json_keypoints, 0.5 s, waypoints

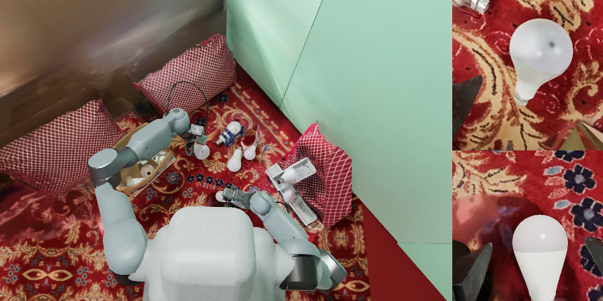R 264 -12 49, 19 56 -81, 95 -31 0, 84. L 501 120 115, -4 -20 -98, -97 23 0, 101. Camera 53 -20 1524, 29 0 -96, 4 -100 1
{"right": {"points": [242.0, -79.0, 146.5, 215.1, 4.4, 49.4, 313.6, -28.3, 49.5]}, "left": {"points": [506.3, 144.1, 233.0, 442.2, 134.2, 115.2, 560.3, 106.2, 115.7]}}

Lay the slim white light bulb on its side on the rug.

{"right": {"points": [247.0, -65.7, 124.7, 239.7, 11.2, 27.5, 299.8, -9.4, 27.5]}, "left": {"points": [506.3, 143.8, 233.0, 442.1, 134.0, 115.2, 560.2, 105.9, 115.8]}}
